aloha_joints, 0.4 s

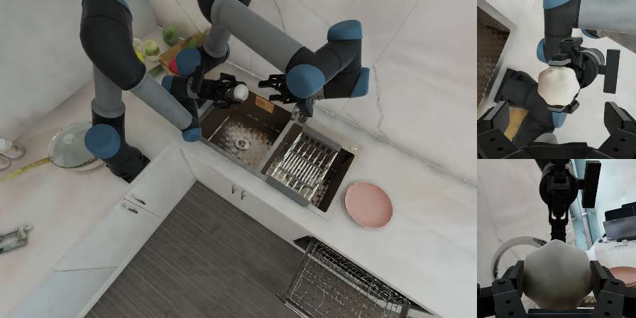R joints -132 -63 133 -257 -116 11, 344 163 318, 93 36 10, 37 -90 -24, 55. L joints -193 -64 65 -31 -114 60, 433 186 361, -86 -23 -45, -34 -38 86, 85. Camera 648 -296 947, -23 34 -91, 83 56 0
[-3.364, -1.108, 1.129, -0.539, -1.998, 1.052, 1.00, -2.309, -1.095, 2.321, -4.478, -2.031, 0.194, 0.65]

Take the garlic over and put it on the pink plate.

[-3.363, -1.114, 1.133, -0.537, -1.999, 1.051, 1.00, -2.322, -1.071, 2.292, -4.510, -2.026, 0.192, 0.18]
